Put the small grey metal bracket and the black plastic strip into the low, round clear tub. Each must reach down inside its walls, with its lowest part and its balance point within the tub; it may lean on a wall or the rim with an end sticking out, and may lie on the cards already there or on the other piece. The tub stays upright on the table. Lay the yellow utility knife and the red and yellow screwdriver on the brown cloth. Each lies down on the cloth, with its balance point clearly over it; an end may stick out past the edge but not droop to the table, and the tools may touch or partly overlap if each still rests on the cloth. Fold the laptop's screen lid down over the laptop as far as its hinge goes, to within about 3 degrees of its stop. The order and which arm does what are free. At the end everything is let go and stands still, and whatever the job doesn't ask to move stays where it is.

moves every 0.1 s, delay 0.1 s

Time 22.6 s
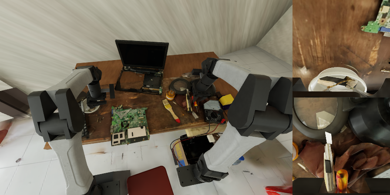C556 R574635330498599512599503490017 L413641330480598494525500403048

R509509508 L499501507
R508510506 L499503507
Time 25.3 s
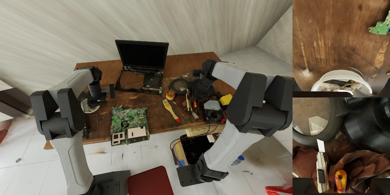C556 R576638333500599514599502489031 L413643332480598496525501403058

R495469502502495498500 L502493500
R491460504503492496500 L504487500
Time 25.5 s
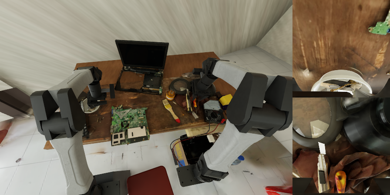C556 R577636335500599516599501489031 L413643332480598496525501403058

R487456507506488493500 L505477499
R480453510508483491500 L506467499
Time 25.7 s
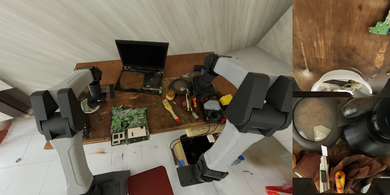C556 R577632337502598519600500492031 L413643332480598496525501403058

R477452512510481489500 L503459493
R479450515512480489500 L500455486
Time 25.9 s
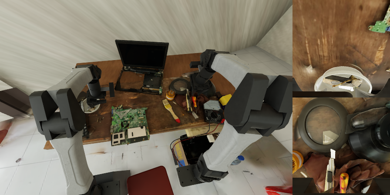C556 R573628341504597523600496501031 L413640333480598497525502403058

R480452519513480488500 L494452476
R481455521514480488500 L488446473
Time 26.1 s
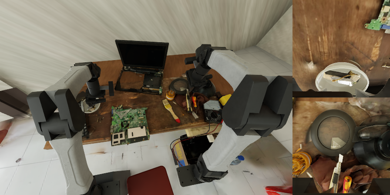C556 R569622345506596529599490512031 L413636332480598496525501403058

R478459524514480487500 L485445472
R476462528516480488500 L482449470
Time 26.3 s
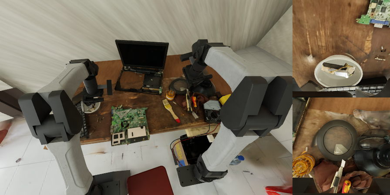C556 R566618348508594534596484521031 L412630329480598497524502403058

R484467522513486491500 L488465476
R485468525514486491500 L493475480
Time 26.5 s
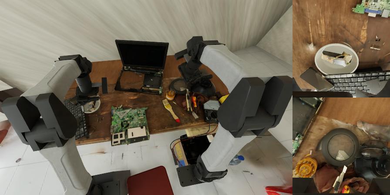C556 R561615352509591540593478530031 L409623326479598498525504403058

R484468528515484491500 L497481483497501499500
R487473522512488493500 L499483486
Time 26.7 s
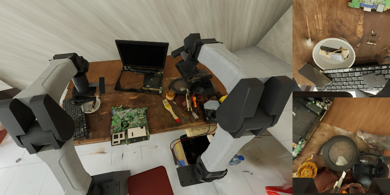C556 R560612356510589545589472535031 L408622324479598497525502403058

R480473525513485492500 L498483488
R478473529514484491500 L499483490
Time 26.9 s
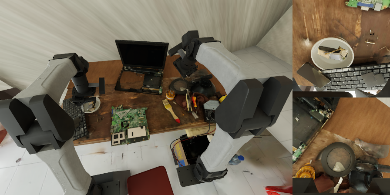C556 R557609359509586551586467540031 L407622324480598496524501403058

R483478523511487493500 L499483492
R480478527512486492500 L499483492
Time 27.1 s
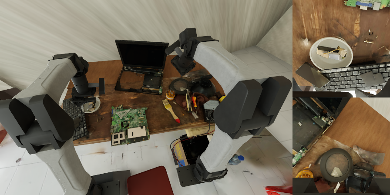C556 R554606363508582556581462544031 L407622323480598495524500403058

R479478530512484490500 L499483493
R475478535513481489500 L499484494
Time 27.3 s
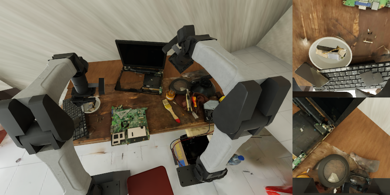C556 R552603366507579561577456547031 L407621323480598495524500403058

R471478537514479488500 L500488497
R470478538514479488500 L501494500
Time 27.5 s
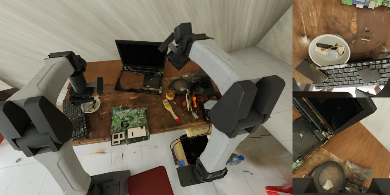C556 R548600371505574567569450551031 L407618321480598496524501403058

R470476538515479488500
R469475539515479488500 L501503501
